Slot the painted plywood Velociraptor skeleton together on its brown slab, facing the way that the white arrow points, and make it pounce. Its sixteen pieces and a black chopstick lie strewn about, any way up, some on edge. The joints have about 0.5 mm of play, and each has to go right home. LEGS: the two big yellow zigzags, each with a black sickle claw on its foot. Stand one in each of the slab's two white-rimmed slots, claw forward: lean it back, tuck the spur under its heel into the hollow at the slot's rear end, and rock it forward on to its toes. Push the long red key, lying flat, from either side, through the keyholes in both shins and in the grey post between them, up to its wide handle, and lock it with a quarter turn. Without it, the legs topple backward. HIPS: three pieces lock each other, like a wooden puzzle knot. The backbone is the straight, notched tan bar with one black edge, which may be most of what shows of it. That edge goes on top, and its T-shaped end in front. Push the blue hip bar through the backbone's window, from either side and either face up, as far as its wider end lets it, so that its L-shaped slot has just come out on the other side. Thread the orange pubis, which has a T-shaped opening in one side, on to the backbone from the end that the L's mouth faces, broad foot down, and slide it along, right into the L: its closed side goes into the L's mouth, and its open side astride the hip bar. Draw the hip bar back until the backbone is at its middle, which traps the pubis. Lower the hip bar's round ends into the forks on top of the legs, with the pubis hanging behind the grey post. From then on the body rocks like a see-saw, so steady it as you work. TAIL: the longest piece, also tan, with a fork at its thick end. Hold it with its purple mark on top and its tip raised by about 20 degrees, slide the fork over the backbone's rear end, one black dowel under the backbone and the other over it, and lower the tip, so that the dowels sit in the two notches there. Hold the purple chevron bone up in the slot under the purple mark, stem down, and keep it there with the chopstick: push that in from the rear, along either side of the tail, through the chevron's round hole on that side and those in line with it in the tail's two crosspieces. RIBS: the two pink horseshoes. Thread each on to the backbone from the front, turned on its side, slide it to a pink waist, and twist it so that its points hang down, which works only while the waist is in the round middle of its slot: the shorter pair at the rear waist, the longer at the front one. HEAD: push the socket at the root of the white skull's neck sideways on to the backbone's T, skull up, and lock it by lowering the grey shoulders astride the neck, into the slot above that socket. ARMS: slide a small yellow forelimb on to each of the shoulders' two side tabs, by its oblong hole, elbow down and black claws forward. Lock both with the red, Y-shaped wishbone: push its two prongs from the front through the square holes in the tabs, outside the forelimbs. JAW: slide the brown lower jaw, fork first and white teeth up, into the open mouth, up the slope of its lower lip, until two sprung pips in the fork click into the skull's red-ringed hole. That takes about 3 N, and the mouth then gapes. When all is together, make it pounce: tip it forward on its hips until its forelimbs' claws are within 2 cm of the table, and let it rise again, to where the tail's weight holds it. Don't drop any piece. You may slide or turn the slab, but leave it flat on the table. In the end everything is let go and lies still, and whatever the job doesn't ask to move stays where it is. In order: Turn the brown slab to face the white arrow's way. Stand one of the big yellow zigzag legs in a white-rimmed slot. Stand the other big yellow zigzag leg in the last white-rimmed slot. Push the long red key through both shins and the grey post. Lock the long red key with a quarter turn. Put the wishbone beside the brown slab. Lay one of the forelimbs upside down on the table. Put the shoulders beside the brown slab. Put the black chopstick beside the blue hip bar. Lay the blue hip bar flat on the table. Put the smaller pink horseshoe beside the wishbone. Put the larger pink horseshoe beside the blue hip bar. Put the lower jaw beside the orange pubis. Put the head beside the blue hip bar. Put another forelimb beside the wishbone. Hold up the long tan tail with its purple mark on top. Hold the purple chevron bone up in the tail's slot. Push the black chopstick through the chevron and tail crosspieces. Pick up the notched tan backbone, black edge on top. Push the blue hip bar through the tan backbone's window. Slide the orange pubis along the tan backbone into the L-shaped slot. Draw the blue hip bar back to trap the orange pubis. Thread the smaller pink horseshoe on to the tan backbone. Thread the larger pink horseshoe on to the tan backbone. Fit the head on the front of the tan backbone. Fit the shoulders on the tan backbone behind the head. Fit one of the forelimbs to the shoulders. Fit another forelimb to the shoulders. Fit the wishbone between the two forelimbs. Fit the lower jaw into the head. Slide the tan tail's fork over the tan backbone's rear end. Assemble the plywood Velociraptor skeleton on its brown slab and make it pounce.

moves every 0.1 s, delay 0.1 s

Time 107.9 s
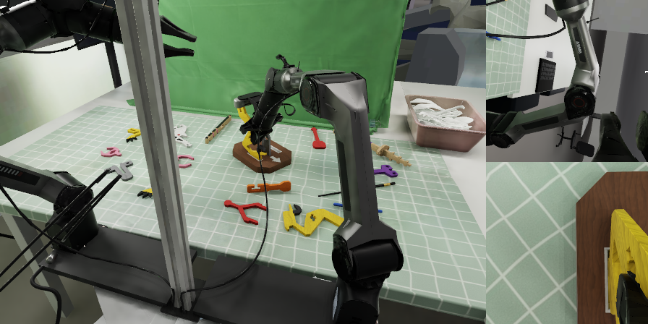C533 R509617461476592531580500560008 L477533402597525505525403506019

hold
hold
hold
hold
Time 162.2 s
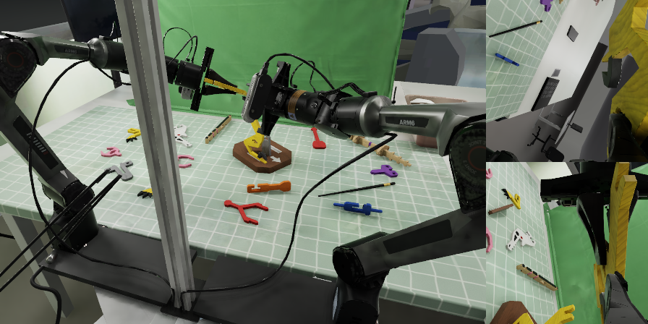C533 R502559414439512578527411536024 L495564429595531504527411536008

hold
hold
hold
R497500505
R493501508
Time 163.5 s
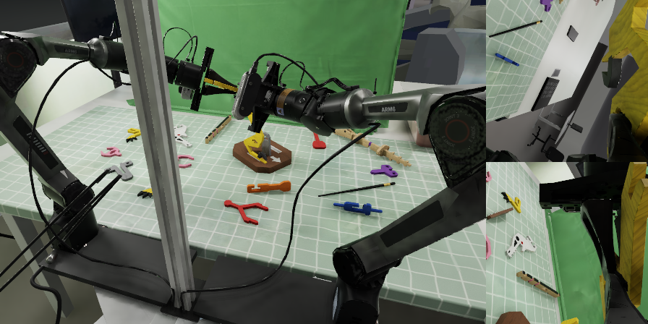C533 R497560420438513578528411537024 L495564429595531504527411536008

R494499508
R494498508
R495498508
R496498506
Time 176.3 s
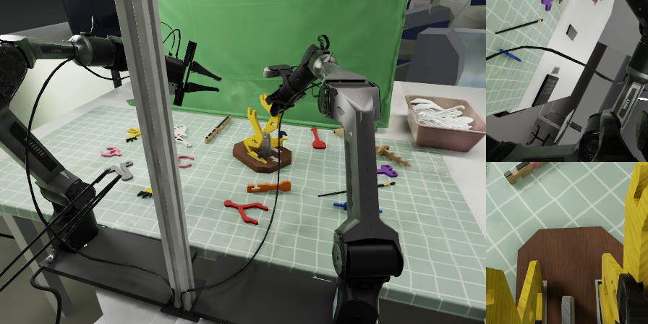C533 R524601478461582542580508559008 L486561429595531504527411536019

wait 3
R500501500
R501502500
R502501501
R503501502
R503502502
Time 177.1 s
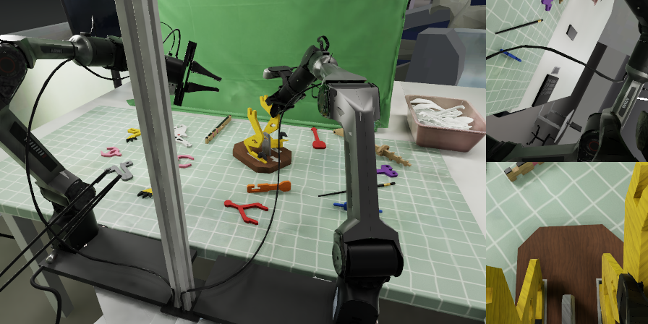C533 R524602478460582541580509560008 L486561429595531504527411536019

R504502503
R502503502
R499502500501500499494
R498502499503500498494
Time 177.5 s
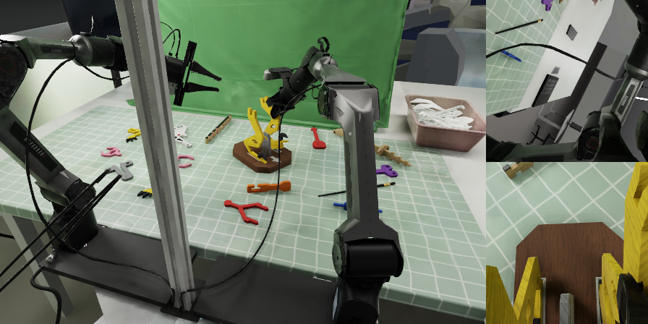C533 R525603478460583540580509560008 L486561429595531504527411536019

R496502499504500497494
R496502498504500496494
R496503498504500496494
R495503499504500495494
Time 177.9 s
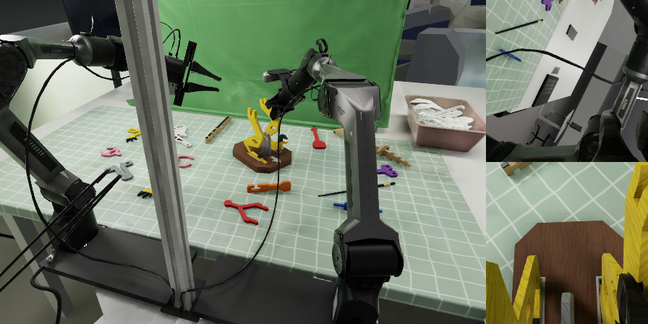C533 R524604478462583542580506560008 L486561429595531504527411536019

R496502499504500496494
R496500500503500497494
R498499500503501498494
R499497501
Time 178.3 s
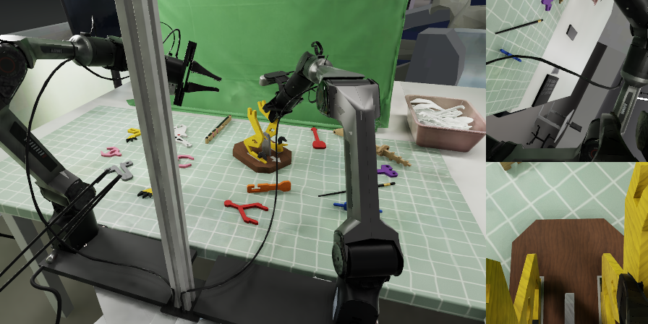C533 R523605477465583543580502560008 L486561429595531504527411536019

R499496501
R499495501
R499495501
R499496501
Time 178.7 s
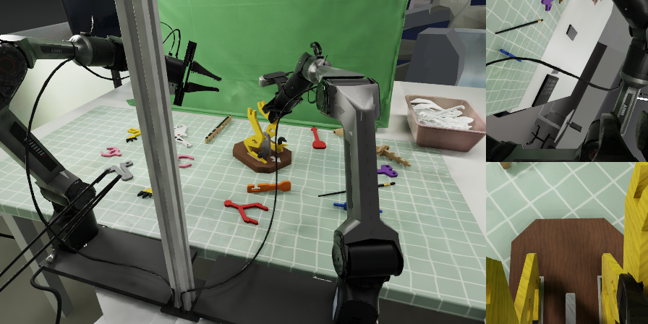C533 R523606477466583544580501560008 L486561429595531504527411536019

R500496501
R500497501
hold
hold
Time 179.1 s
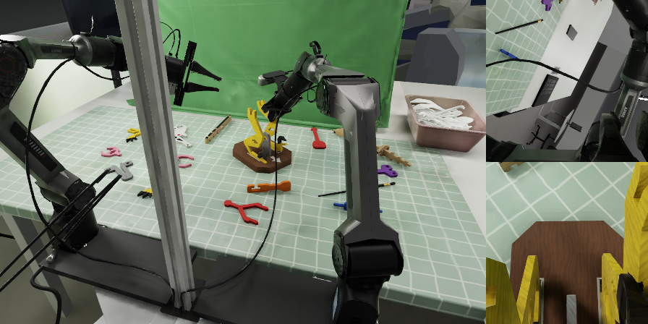C533 R523605477466583545580500560008 L486561429595531504527411536019

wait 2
R500500502
R500501503501500501494
R499501504502500502494
R498501505503500502494
R497502505503499503494
R497501504503499502494
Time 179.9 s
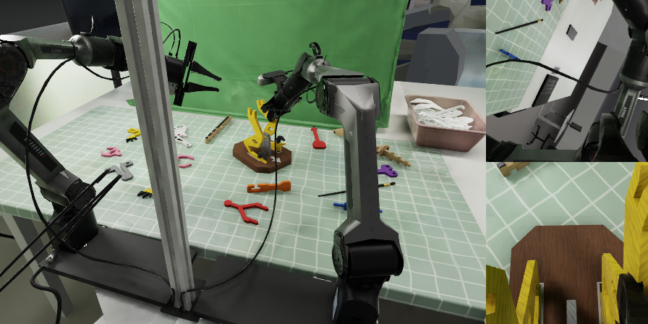C533 R522605478465581547580500560008 L486561429595531504527411536019

R498501503
R499501502
hold
hold
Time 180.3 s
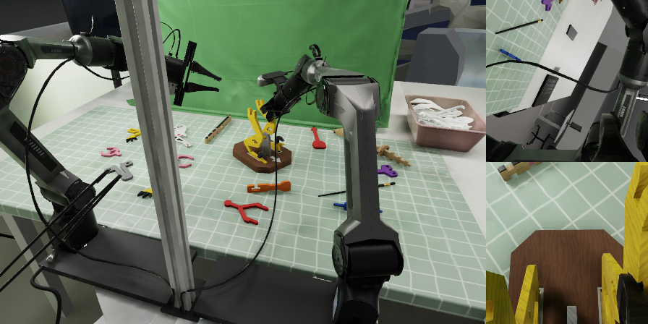C533 R521605478464580548580500560008 L486561429595531504527411536019

hold
R502500498503500503494
R505500495506500505494
R507500493508500507494
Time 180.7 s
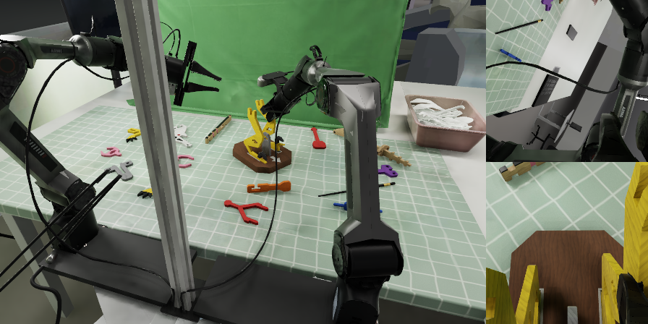C533 R521605478463579549580499561008 L486561429595531504527411536019

R507500492508500507494
R506500492508500507494
R506500493508500507494
R506501493508500507494
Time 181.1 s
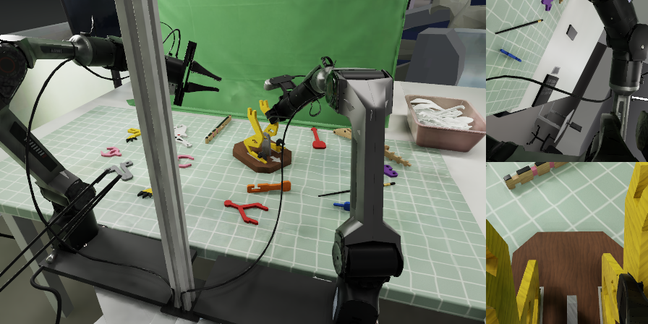C533 R523606476457571556580500560008 L486561429595531504527411536019

R506501492508500507493
R506501492508500507494
R506502493508500506494
R504502495506499505494
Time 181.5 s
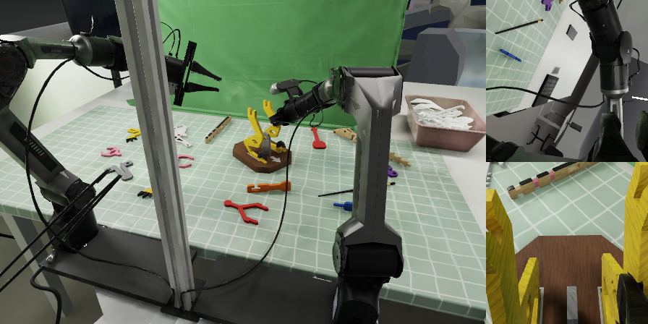C533 R525606473453562563580500560008 L486561429595531504527411536019

R504502495505499504494
R505502494506499505494
R505501496504499504494
R505501496504499504494
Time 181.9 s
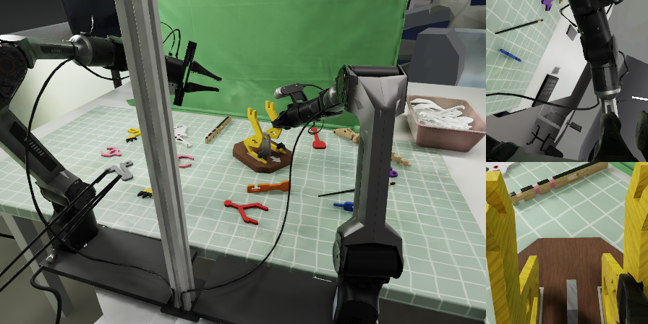C533 R526607472450555567580500560008 L486561429595531504527411536019

R505502496504499504494
R504501496504499503494
R503501497502499502494
R502500498
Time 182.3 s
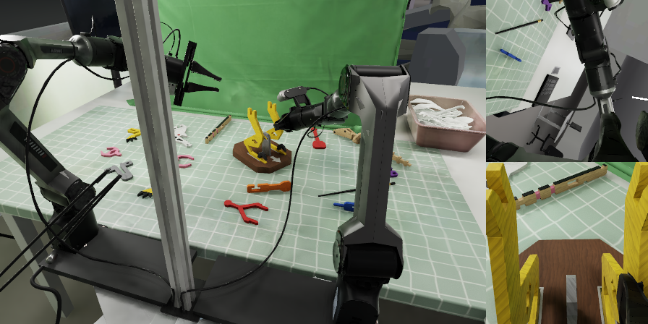C533 R527607471449551569580500560008 L486561429595531504527411536019

R502500499
R502500499
R502500499
R502500499
hold
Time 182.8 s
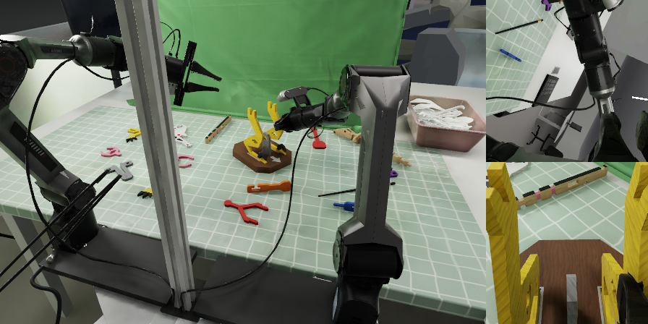C533 R527607471448551569580500560008 L486561429595531504527411536019

hold
hold
hold
hold
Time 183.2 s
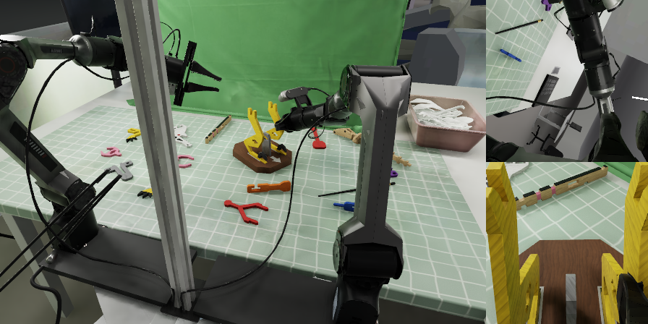C533 R527607471448550569580501560008 L486561429595531504527411536019

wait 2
R500500500500500500514
R500500500500500500514
R499500500500500500510
R495500500
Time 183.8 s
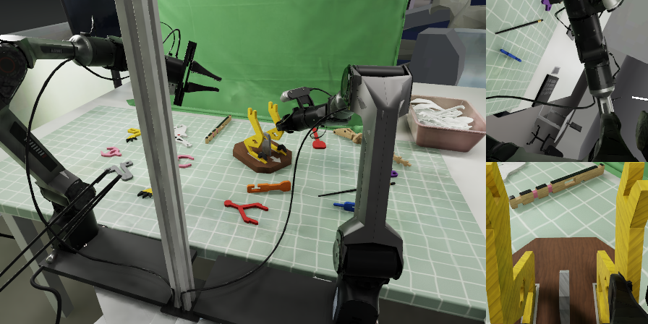C533 R529607471449551569580500560020 L486561429595531504527411536019

R493500499
R494500499
R500495494
R505491488
R507491487500500500500
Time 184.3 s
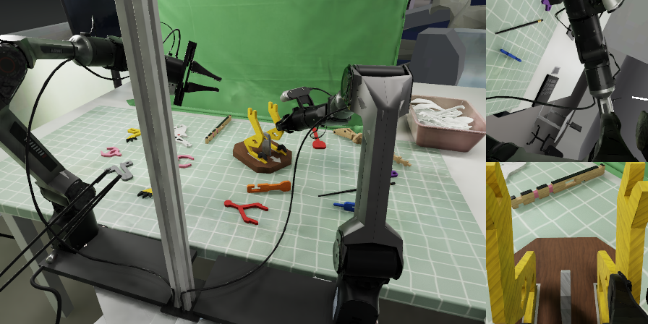C533 R529606470448551569580500560020 L486561429595531504527411536019

R507493489
R507496491
R507497492
R507497492
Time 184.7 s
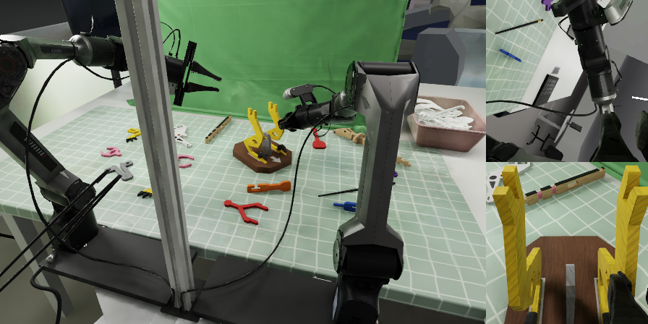C533 R530604467448550569580499560020 L486561429595531504527411536019

R506497493
R504498495
R503500496
R502501497
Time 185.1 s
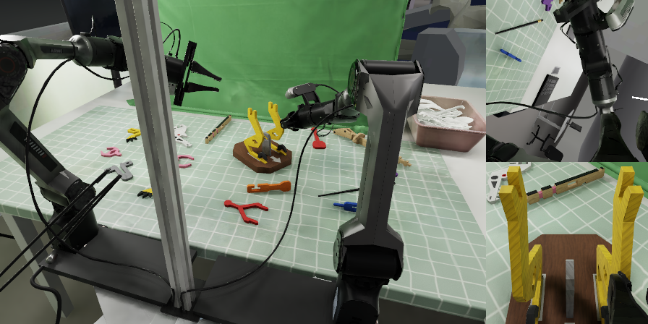C533 R531602465448550569580499560020 L486561429595531504527411536019

R502501498
R502501499
R502500499
R502500499
hold
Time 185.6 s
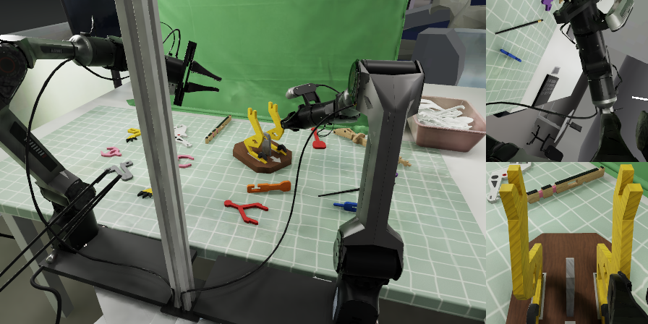C533 R532602465448550569580500560020 L486561429595531504527411536019

hold
hold
hold
R508497499498503499516
R517494499497505498516
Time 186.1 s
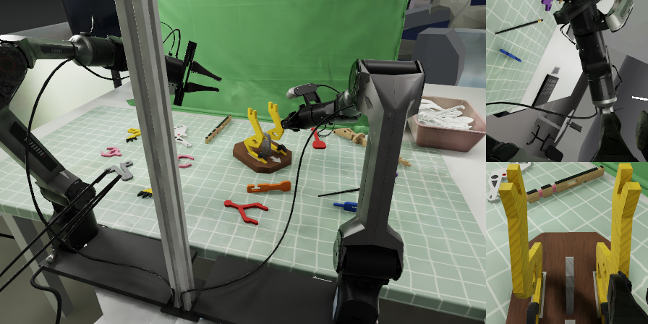C533 R532602465448551569580500560024 L486561429595531504527411536019

R525495510494510498509
R531497522492515497500
R531505529490517497500
R530517529488517497500
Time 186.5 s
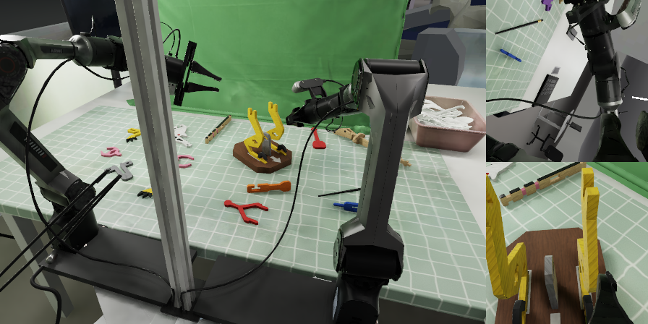C533 R539600467455556570585502552036 L486561429595531504527411536019

R528528528487517497500
R527532527487516496500
R527531528489516496500
R527530528491517496500
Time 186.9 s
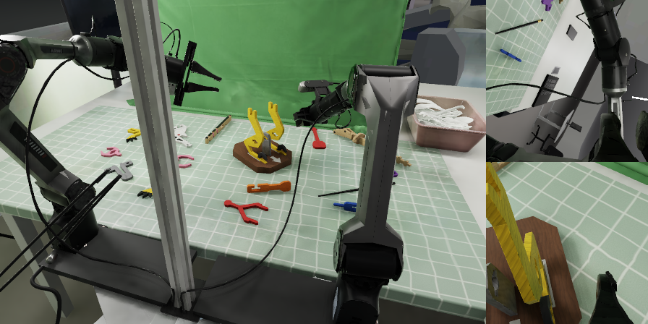C533 R548608474469567567593507536036 L486561429595531504527411536019

R527528529493517496500
R528525530495518495500
R519516523498513496500
R517513522500512496500
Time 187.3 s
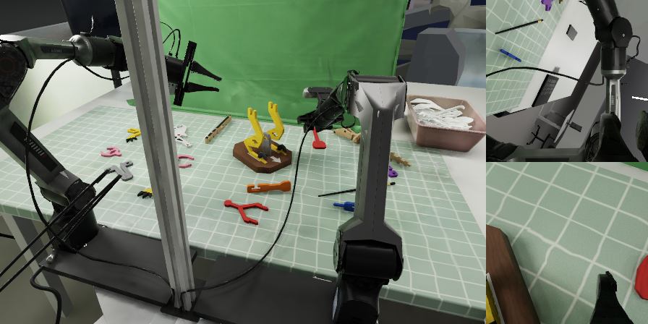C533 R557617481483575564598506518036 L486561429595531504527411536019

R516510522502510496500
R516510523502511497500
R511507518503508498500
R509505516503507498500
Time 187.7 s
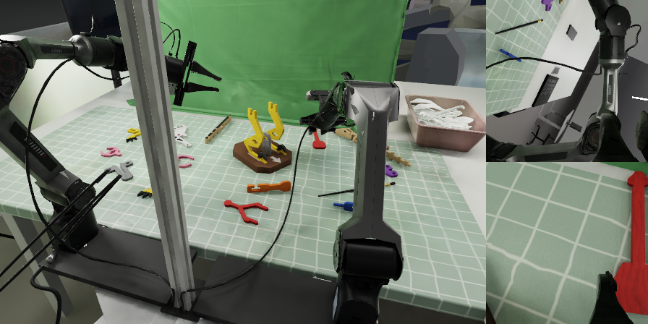C533 R562621486493577563600504507036 L486561429595531504527411536019

R508503516504505498500
R507502517504505497500
R506503516504505498500
R505502515504504498500
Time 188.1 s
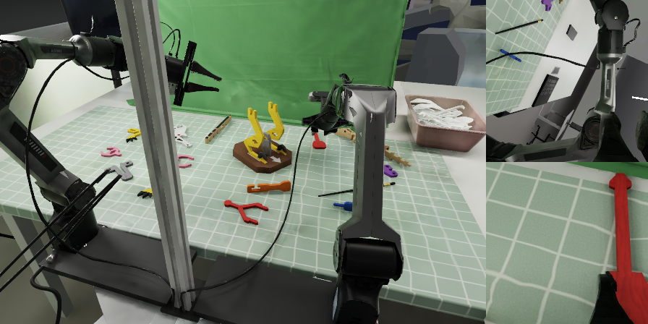C533 R566623488498577564600502500036 L486561429595531504527411536019

R504502514504504498500
R504501514504504498500
R503501513504503498500
R501500511504502499500
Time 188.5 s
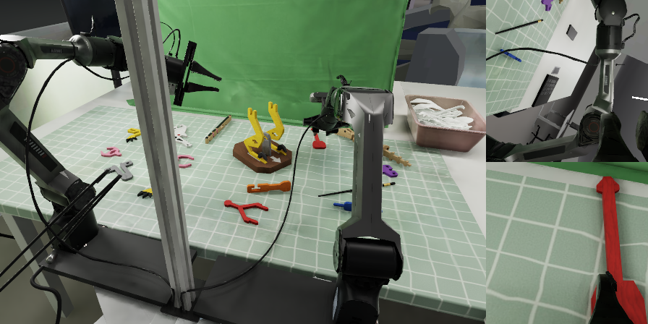C533 R568624490502577564600501495036 L486561429595531504527411536019

R499499510504500499500
R498498509504500499500
R498497509504499499500
R497498509504499499500
R497498509504499499500
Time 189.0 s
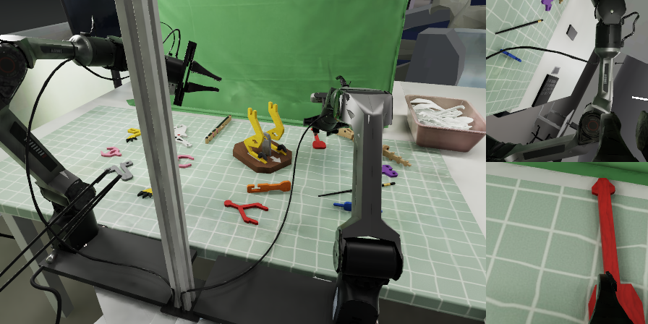C533 R568624491503576565600501494036 L486561429595531504527411536019

R498498507503500499500
R498499504
R499499502
hold
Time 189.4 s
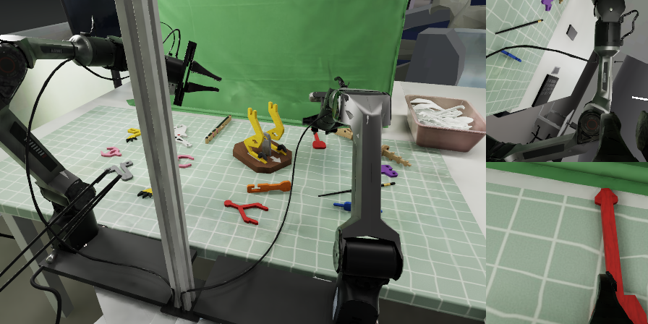C533 R568624493503574567600500494036 L486561429595531504527411536019

hold
hold
R501508506
R501515510
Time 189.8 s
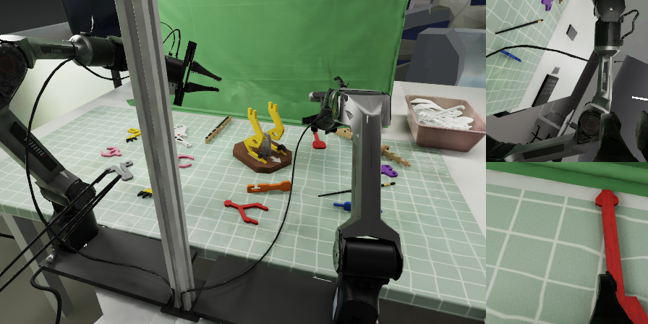C533 R568624493504574567600500494036 L486561429595531504527411536019

R500515509
R500515508
R500511508
R500510508
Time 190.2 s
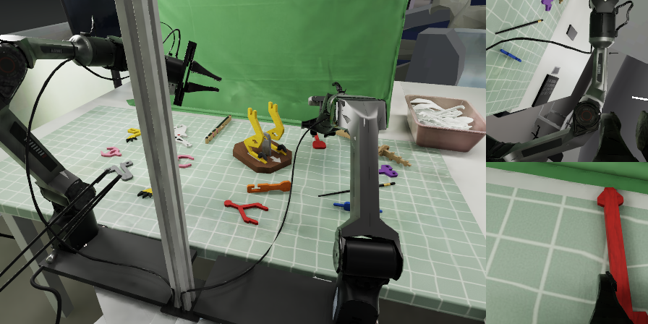C533 R568629496504574567600500494036 L486561429595531504527411536019

R500509506
R500508504
R499507503
R499508502
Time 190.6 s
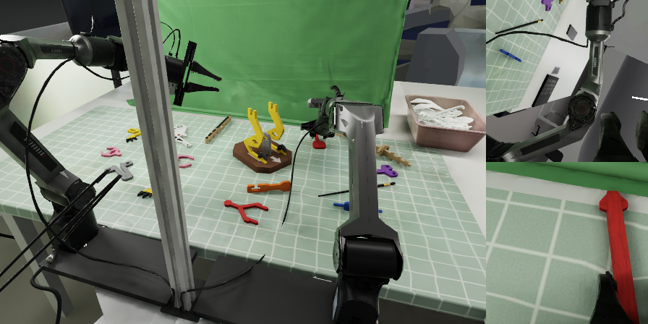C533 R568631499504573568600500494036 L486561429595531504527411536019

R499509501
R499510500
R499507500
R499503499
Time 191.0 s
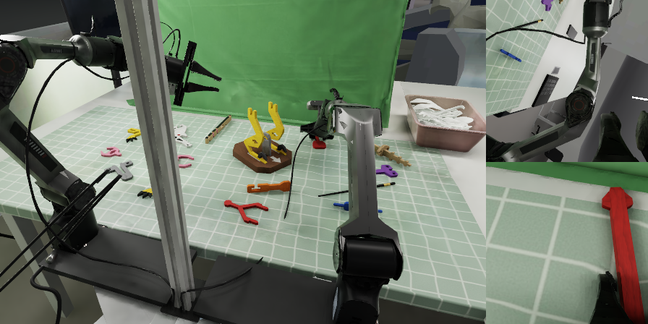C533 R568634500504574568600500494036 L486561429595531504527411536019

R499502499
R499502498
R499502498
R499502498
R499502498
R499502498
R499502498
R499502498
R499502498
R499502498
R499502498
R499502498
R499502499
R500502499
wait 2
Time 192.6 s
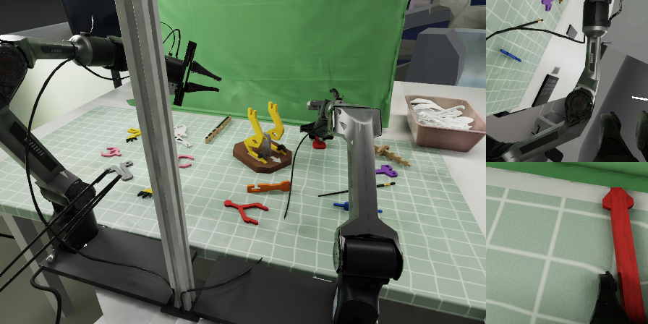C533 R568634500504574567600500494036 L486561429595531504527411536019

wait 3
R500501499499499500464
R500501499499499500464
R500501500500500500479
R501501500500500500490
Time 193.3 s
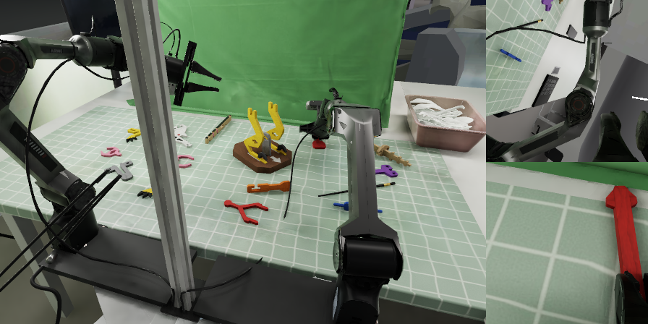C533 R568634500503574567600500495012 L486561429595531504527411536019

R500501500500500500490
R500501500500500500490
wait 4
R501487500 L491495501500499500539
R502473499 L482489501500497499539
R492454502503502503490 L485477502499492497525
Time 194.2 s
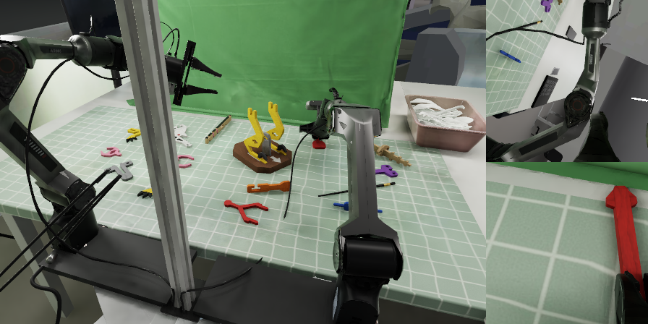C533 R567634499503575566600500495012 L484560430595530506526411537043

R482436506508504506490 L493468503498487494506
R478428511512505507490 L499470504497485493500
R476427512514504506490 L501474507498485493500
R478432510514503506490 L501477507499487493500
